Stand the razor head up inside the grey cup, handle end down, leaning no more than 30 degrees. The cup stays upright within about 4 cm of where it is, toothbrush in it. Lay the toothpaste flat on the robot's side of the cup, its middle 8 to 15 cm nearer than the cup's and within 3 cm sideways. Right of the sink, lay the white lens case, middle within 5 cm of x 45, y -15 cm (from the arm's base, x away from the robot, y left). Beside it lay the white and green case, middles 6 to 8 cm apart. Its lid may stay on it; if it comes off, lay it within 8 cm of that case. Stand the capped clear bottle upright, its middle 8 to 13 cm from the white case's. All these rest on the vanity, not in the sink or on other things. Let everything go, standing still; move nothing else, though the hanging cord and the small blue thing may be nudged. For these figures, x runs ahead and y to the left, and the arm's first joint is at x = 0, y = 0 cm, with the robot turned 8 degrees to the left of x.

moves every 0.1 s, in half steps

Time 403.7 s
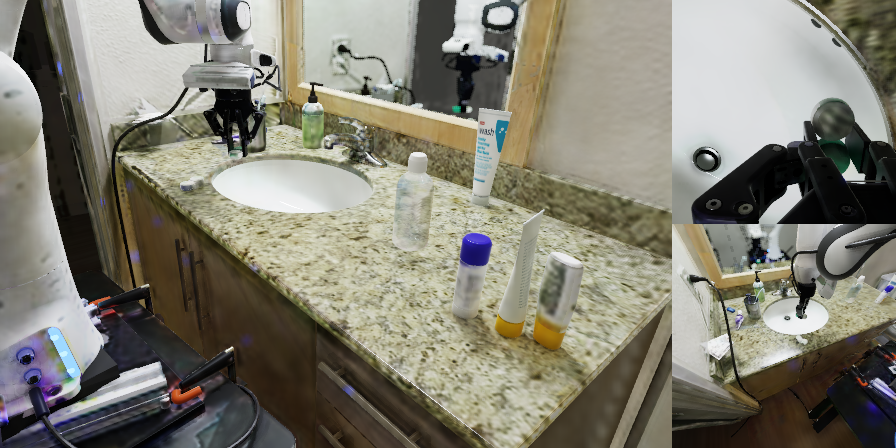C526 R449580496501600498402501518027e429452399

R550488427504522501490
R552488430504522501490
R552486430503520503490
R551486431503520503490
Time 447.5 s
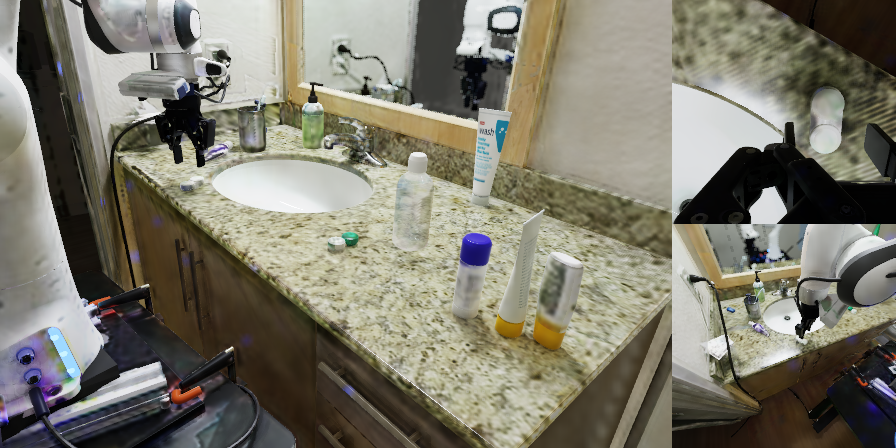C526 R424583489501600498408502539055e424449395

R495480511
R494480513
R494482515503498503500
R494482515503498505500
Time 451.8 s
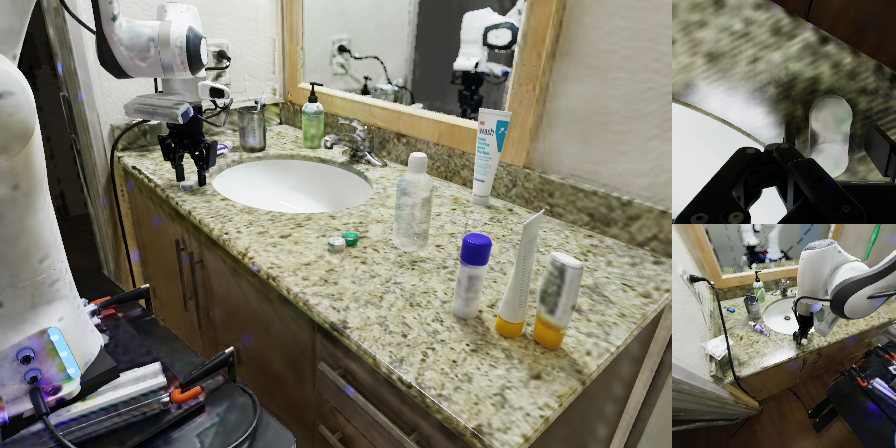C526 R423595490499600498408500540055e431454402

R501506504505500497460
R499504502502500499460
R501502498501500498460
R499500496500500500460
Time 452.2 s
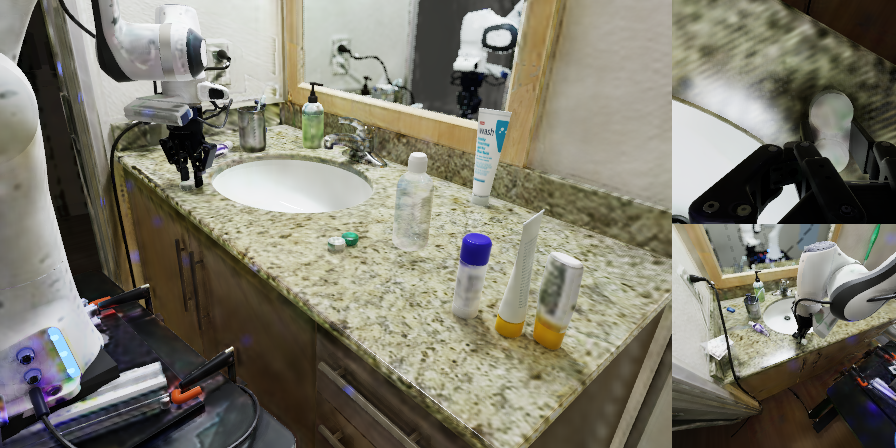C526 R423595491500600499409500540030e431455403

R499500496500500500468
R501500496500500500471
R501500496500500500471
R501500496500500500471
R501500496
R501500496
R501500496
R501498496
R501498496
R501498496
R501498496
R501498496
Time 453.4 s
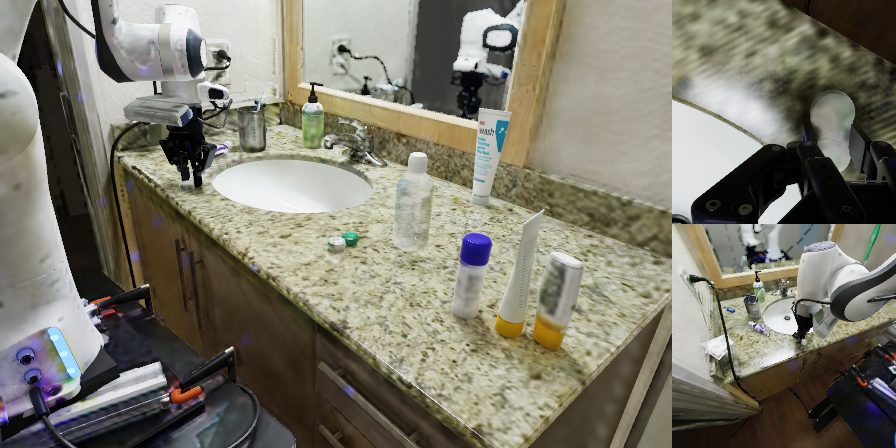C526 R423595491500600500409500540029e431455403

R501498496
R501500496
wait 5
R498482499
R498466499
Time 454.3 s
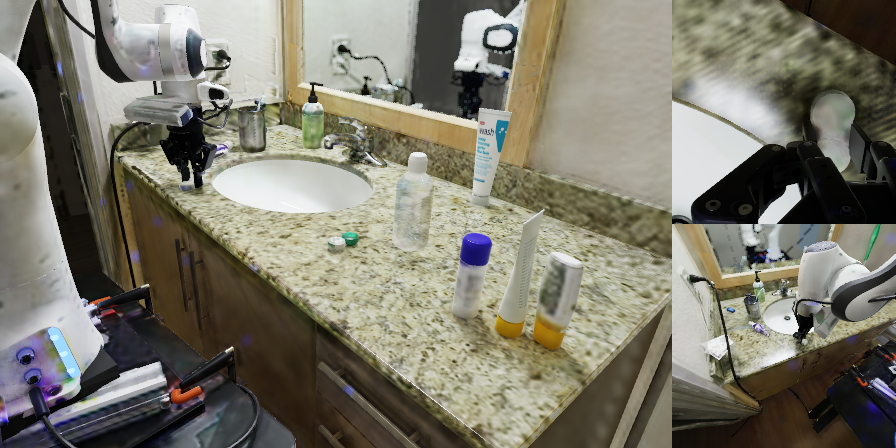C526 R423595490500600499409500541029e430454402

R504438495
R509414492
R526408474498502499490
R538410461497504497490
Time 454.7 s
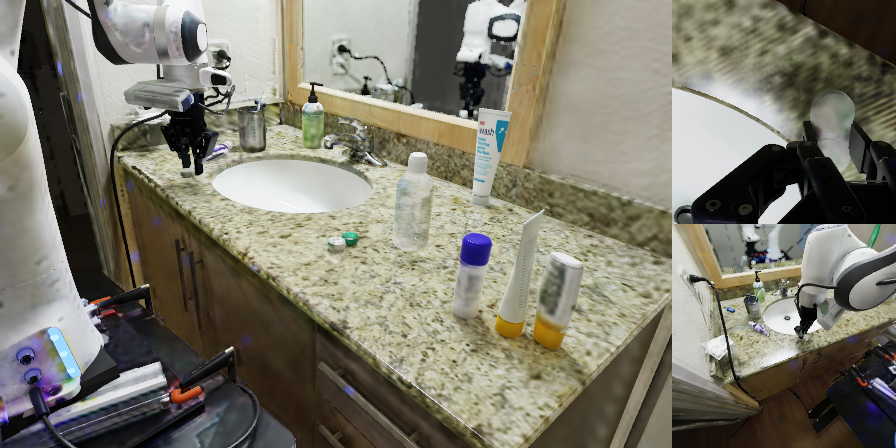C526 R425586490499600501410498543029e426450396

R553428445497504497490
R560446436497506497490
R564464431497506497490
R564476431496506499490
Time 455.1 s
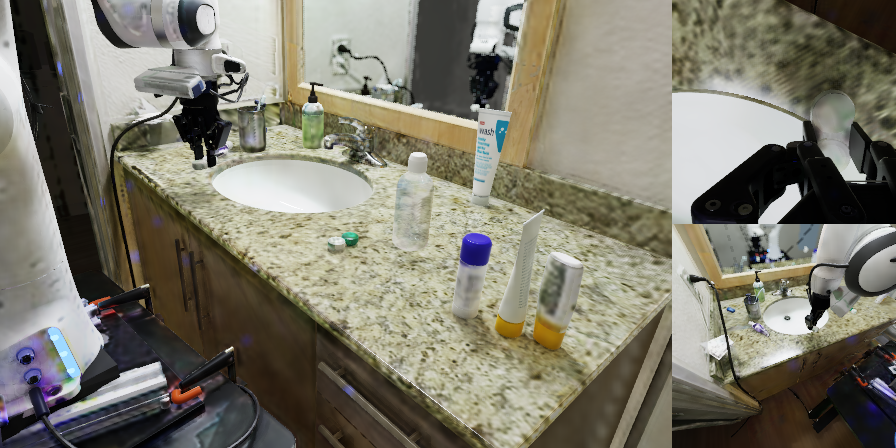C526 R435580481500600500412500547029e419446388

R561482434498506499490
R562484437498508499490
R565484440500508500490
R566484444501506498490
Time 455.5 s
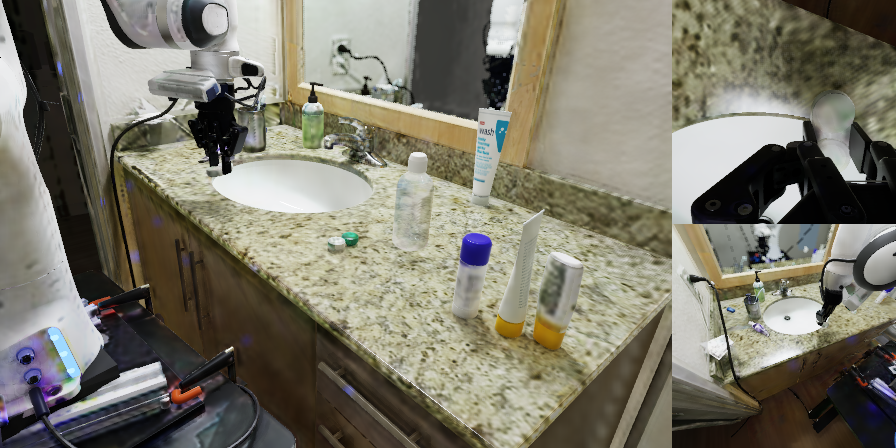C526 R445580470499600498414500552029e415444384

R566484446502506499490
R565486448502506499490
R564486450504506499490
R566486452504506499490
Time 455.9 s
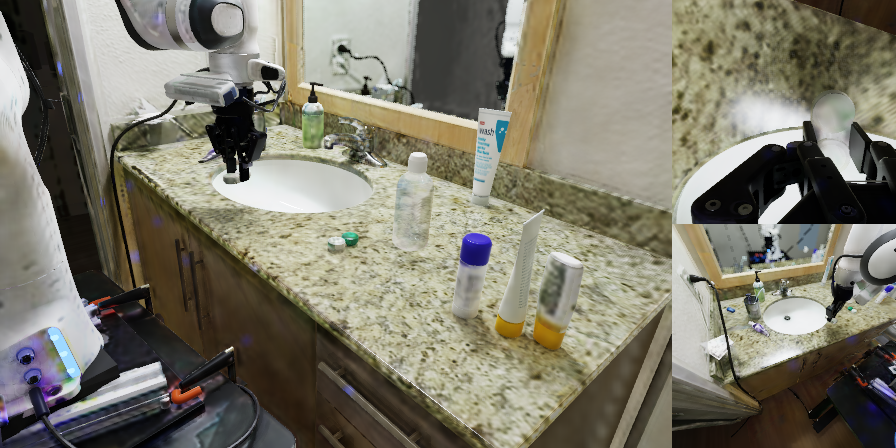C526 R456580460500600498417501556029e412443381

R568488453504508499490
R568488453504508499490
R567490455504506499490
R567490455504506499490
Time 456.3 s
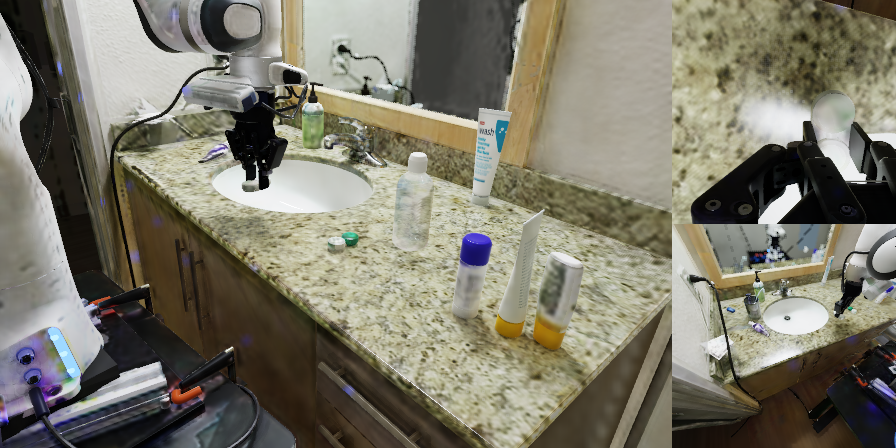C526 R467580451500600498421501561029e412443379

R567490455504506499490
R569490455504506499490
R569490455504506499490
R571490456504506499490
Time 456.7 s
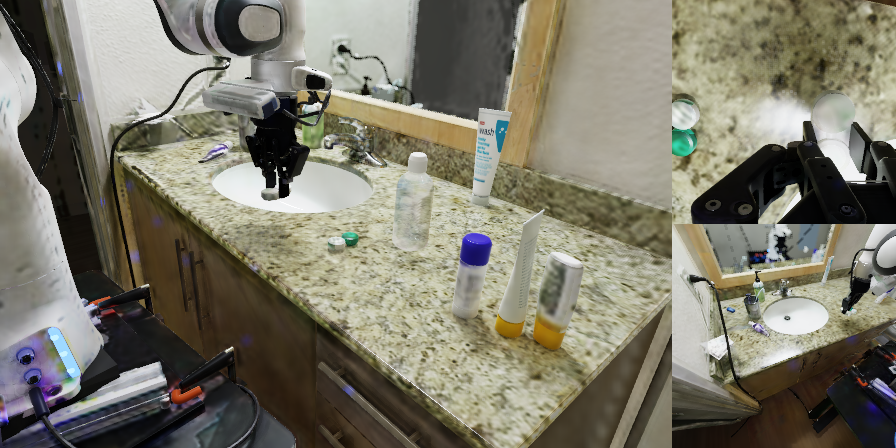C526 R477580442499600498424501565029e413443377

R571490456502506499490
R571492456502506499490
R574492455502506499490
R578494454502504499490
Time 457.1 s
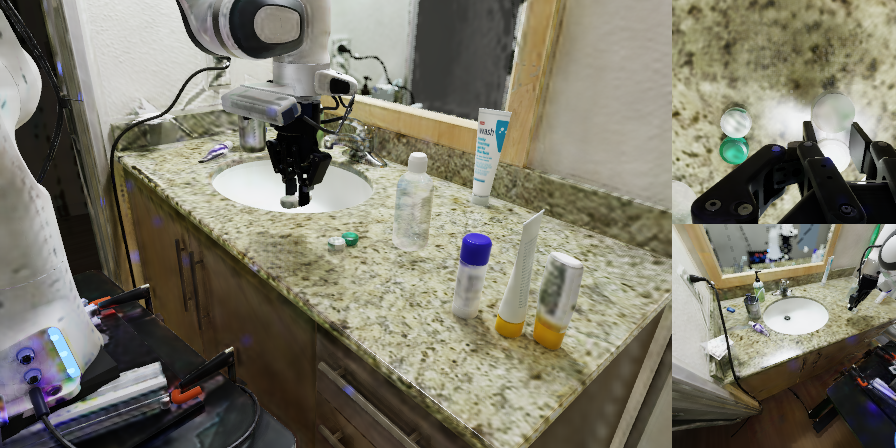C526 R486580432499600499429500570029e415442376

R580496454501504498490
R584496456501504498490
R585498458500504500490
R588500461502504501490
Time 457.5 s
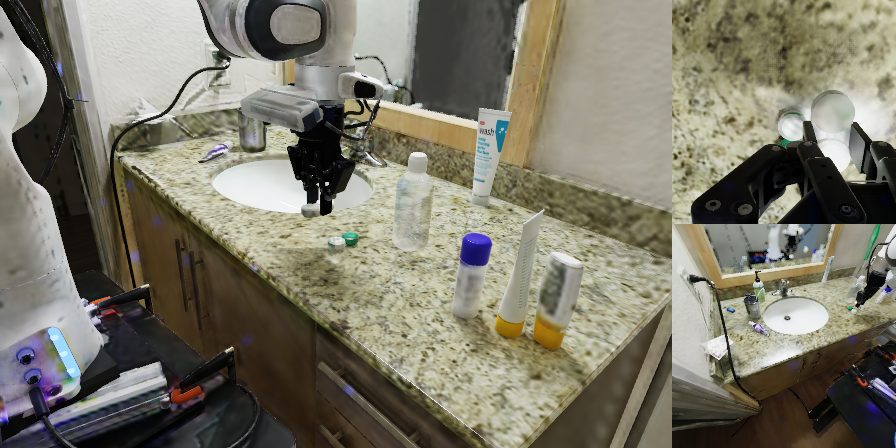C526 R496579422500600499433501574029e417443375

R590506462502504501490
R591510460500504500490
R588522461499504502490
R585532464
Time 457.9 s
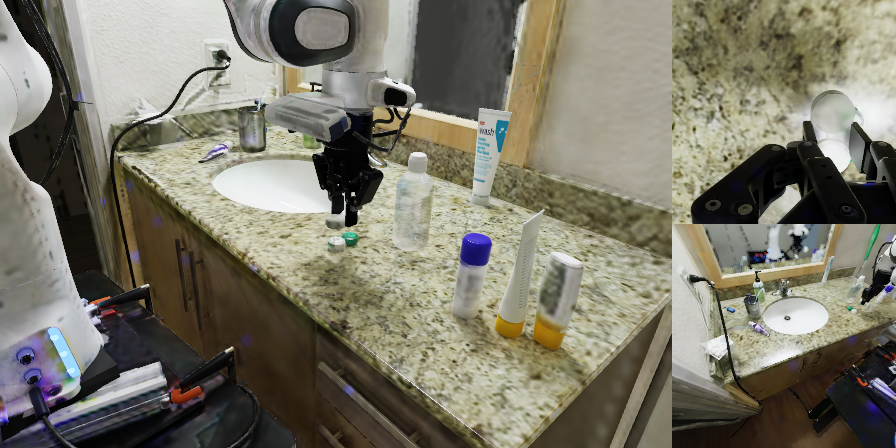C526 R506580413500600499437501577029e423443373

R568530482501500502490
R557540491
R548544499
R543544502500496500490
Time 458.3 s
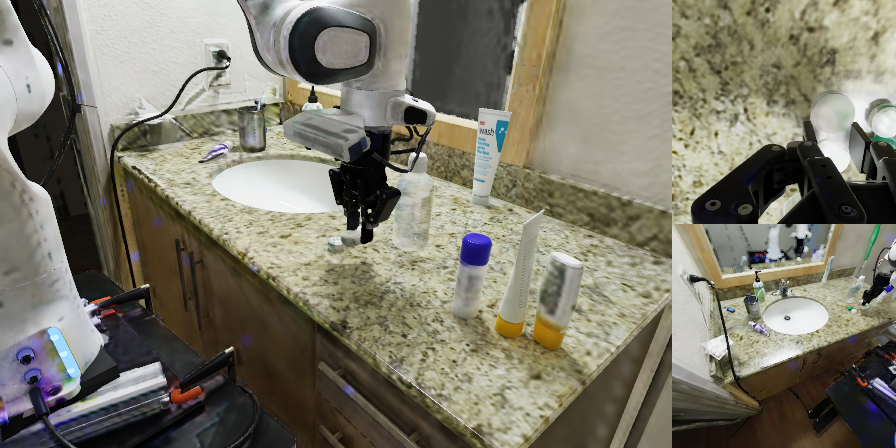C526 R511585409499600500438500578029e430445373

R538534505
R533532508
R530528511
R528528512
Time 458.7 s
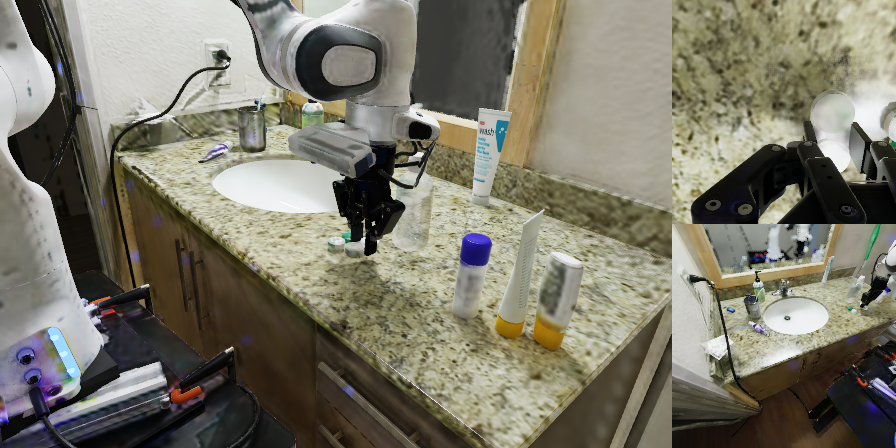C526 R512590409499600500437499578029e435446373

R526526512
R526522512
R524522511
R524522511
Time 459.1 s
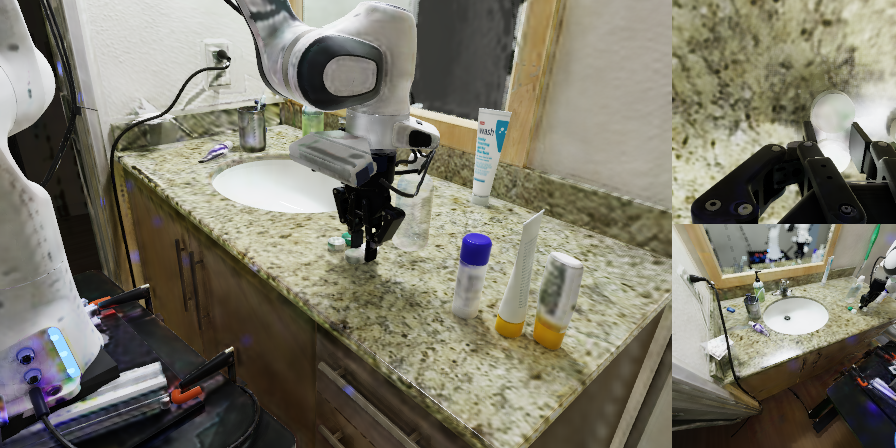C526 R513592409499600500437499578029e437447373

R524522511
R524518511e527514514
R524514511e523512513
R523510515
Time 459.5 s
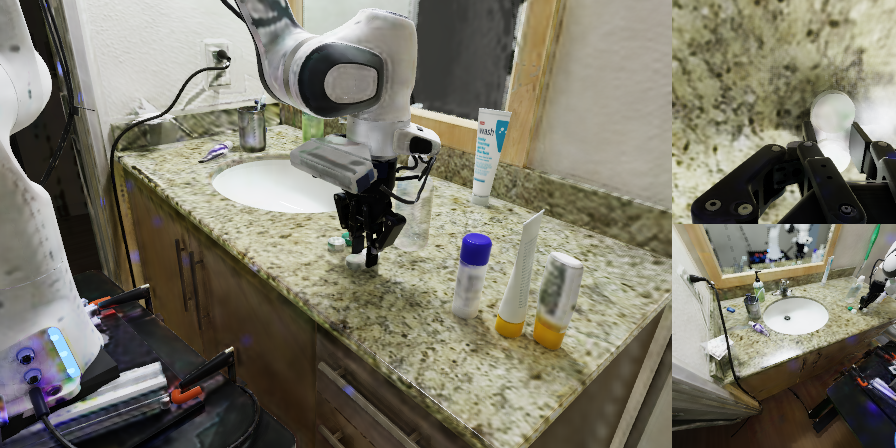C526 R513594408499600500437500578029e438448374

R522506519
R520506518
R520506516
R517506513
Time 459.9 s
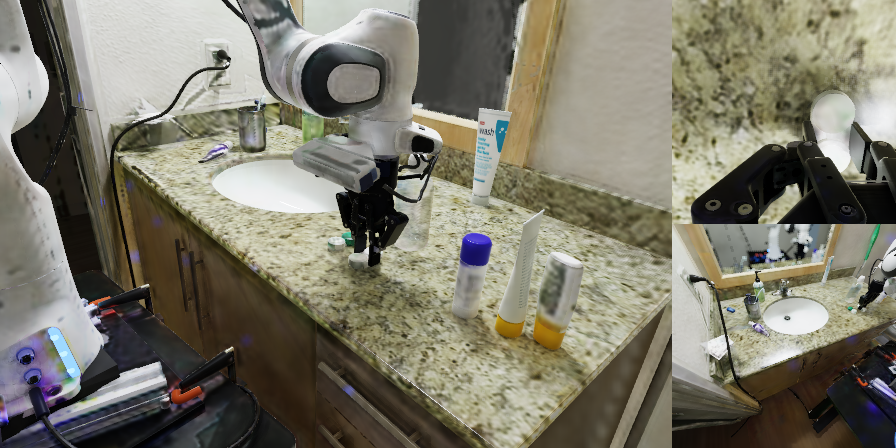C526 R514594409499600500437500577029e439448374

R512506510
R507504504
hold
hold
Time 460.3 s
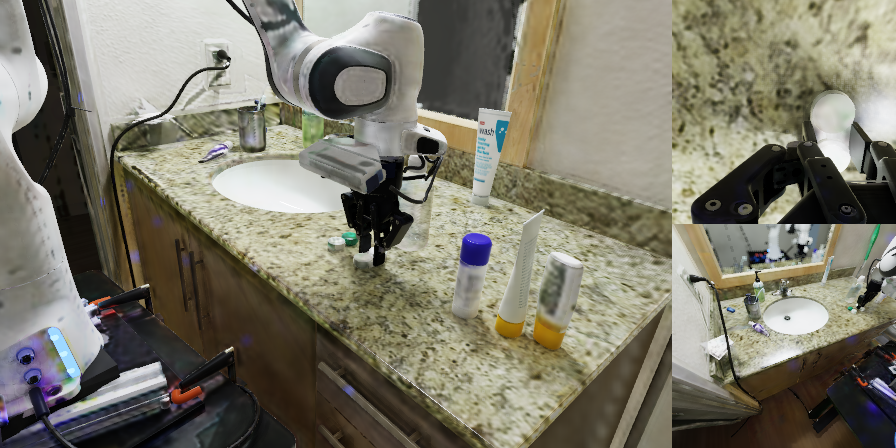C526 R516595410500600500437500577029e441449375

R497500497
R495500496
R495500496
R495500496
R495500496
R495500496
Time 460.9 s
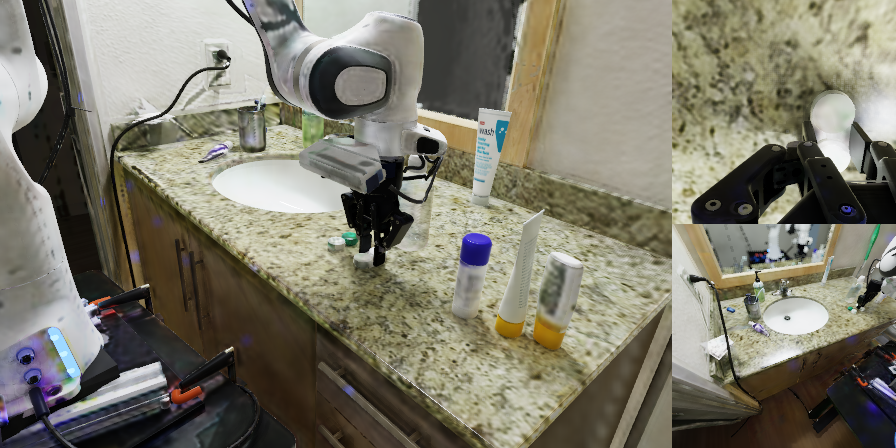C526 R516595410500600500437500577029e441449375

R495500496
R494500498
R494500498
R494500498
R494500498
R494500498
R494500498
R494500498
R494498498500500500523
R494498498500500500523
R494498498500500500523
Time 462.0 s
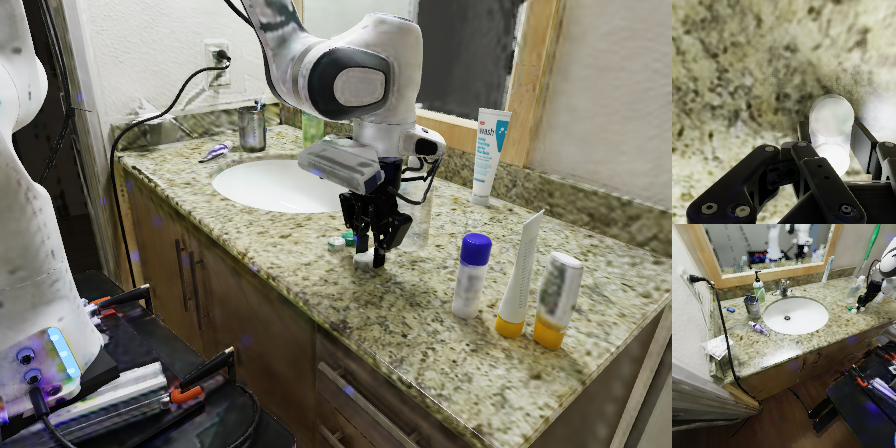C526 R515596410499600499437500577040e441449375

R500494500500500500516
R506478502501500498507
R510462503
R510438503
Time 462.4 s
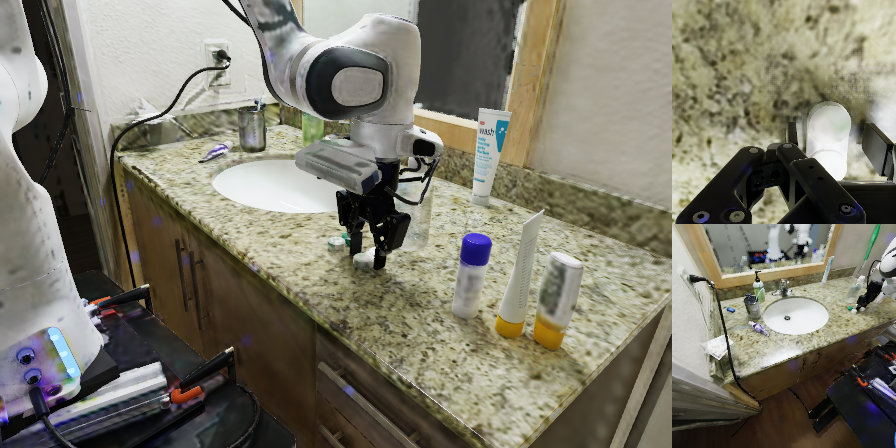C526 R514595409498600499437500577052e440449375

R512418503
R510402507
R509396511
R509400513
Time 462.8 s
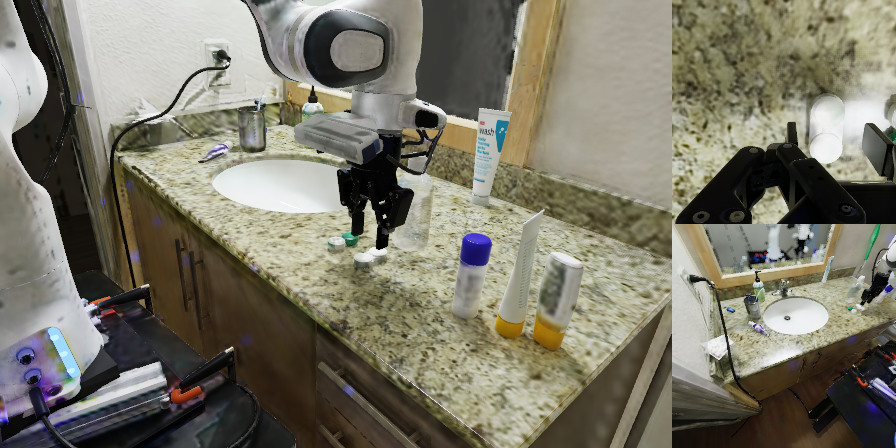C526 R515584408499600497438502578052e432446373

R508408515506498500500
R508420515506498500500
R510430515506498500500
R510444517506496500500
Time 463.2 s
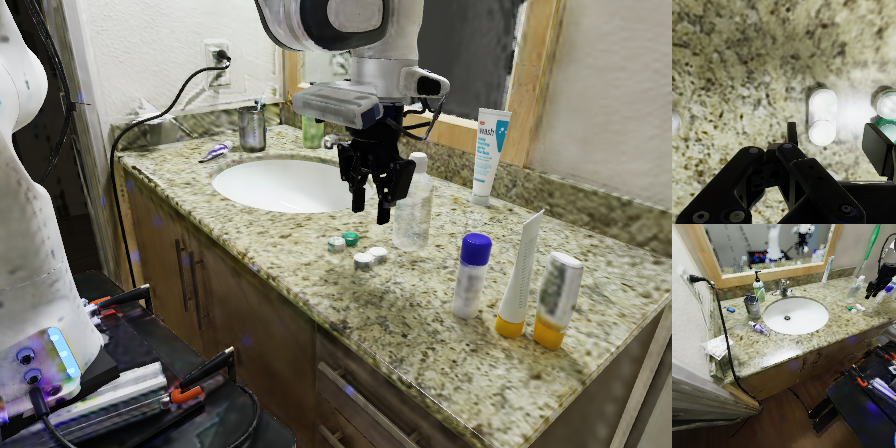C526 R514575408500600496438503579052e425444372

R511452520508496500500
R511466520508496500500
R511474520508496500500
R511480520508496500500
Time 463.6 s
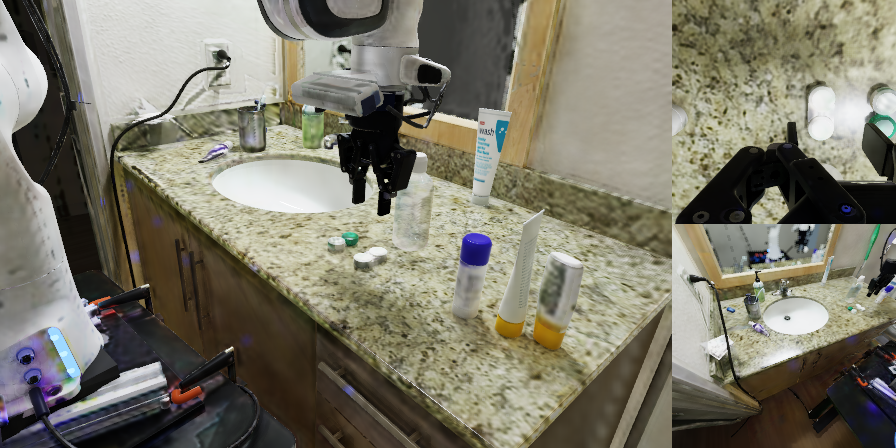C526 R514572408500600496438503579052e423443372

R511482520508496500500
R511482520508496500500
R511482520508496500500
R510484515506496500500
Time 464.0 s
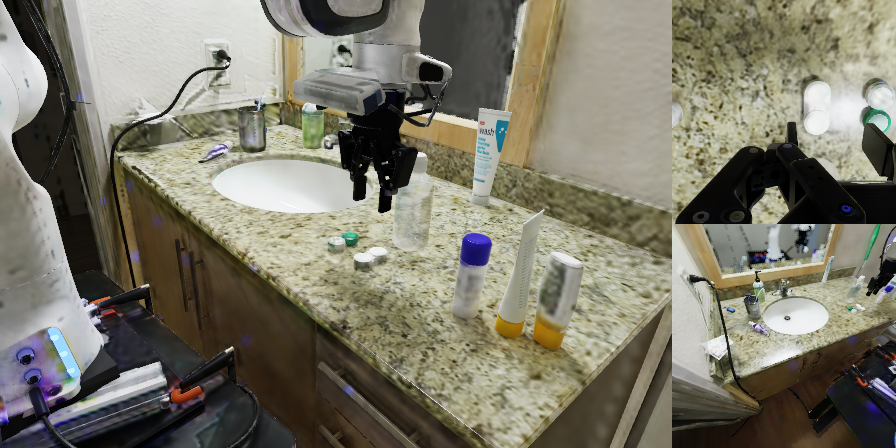C526 R515571409500600498438501578052e423443372

R508488509
R504494501
hold
hold
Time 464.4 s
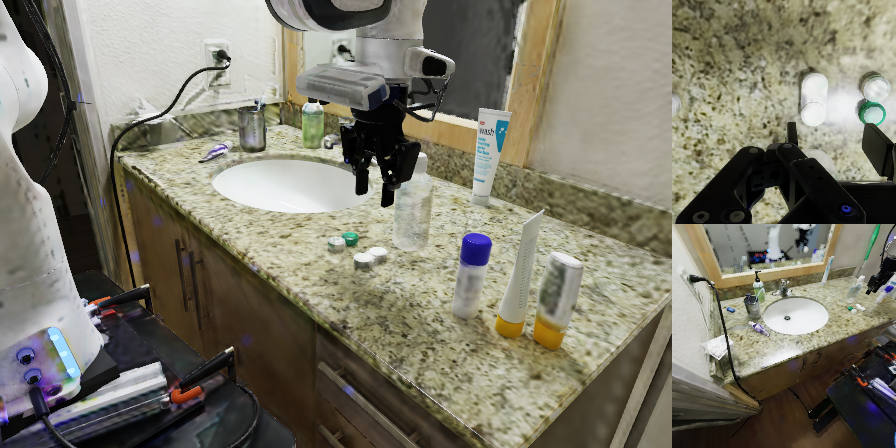C526 R516569410500600500437500577052e423443372

hold
hold
hold
hold
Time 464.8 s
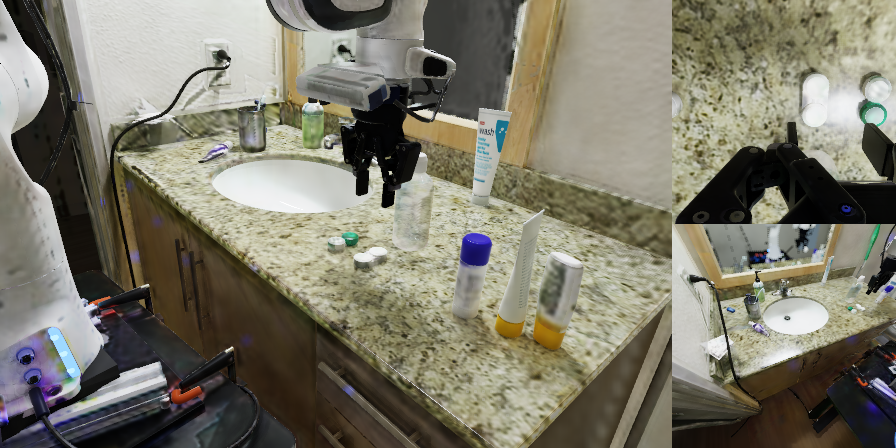C526 R516569410500600500437500577052e423443372

hold
hold
hold
hold
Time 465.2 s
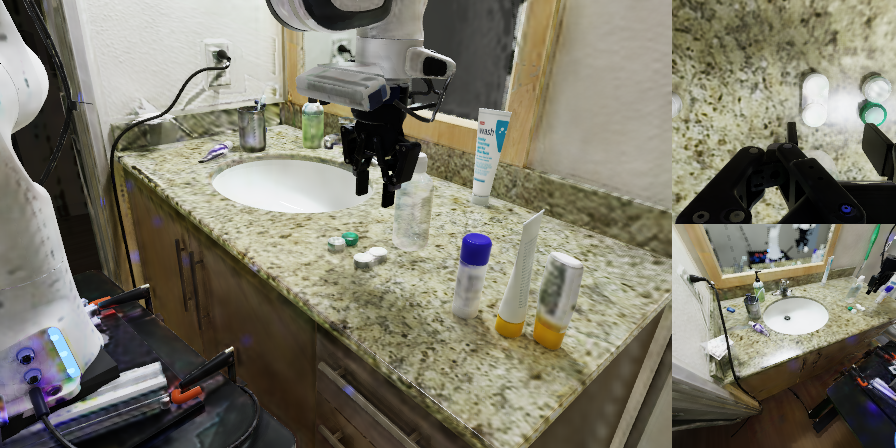C526 R516569410500600500437500577052e423443372

hold
hold
hold
hold
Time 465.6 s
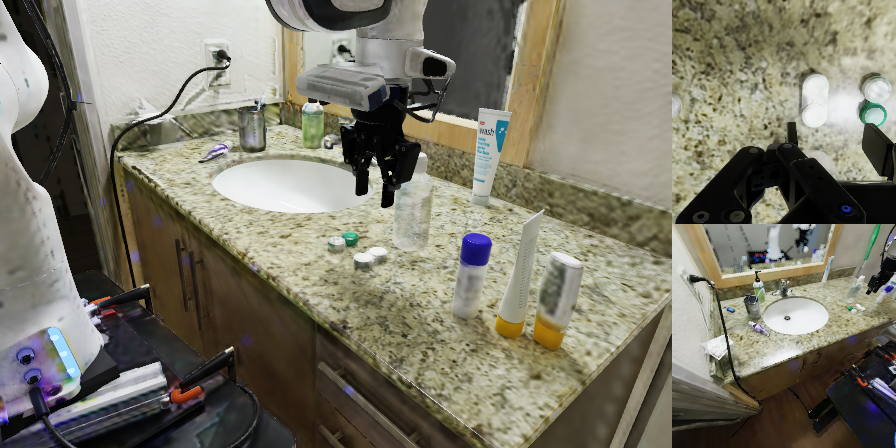C526 R516569410500600500437500577052e423443372

hold
hold
hold
hold
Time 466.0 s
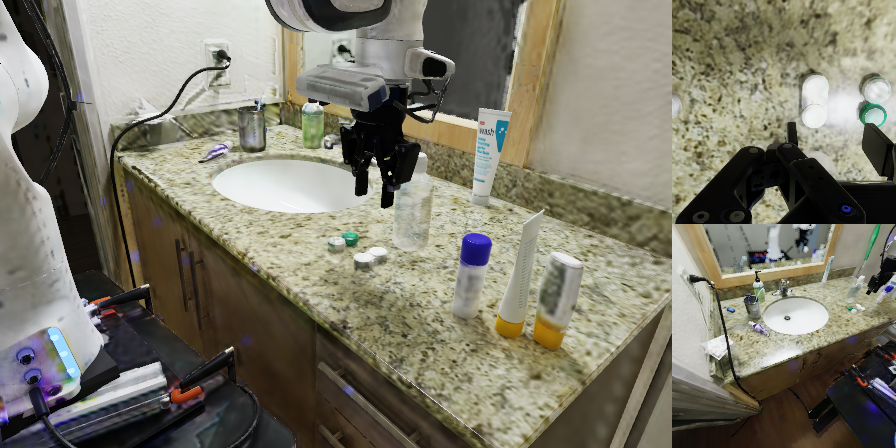C526 R516569410500600500437500577052e423443372

done
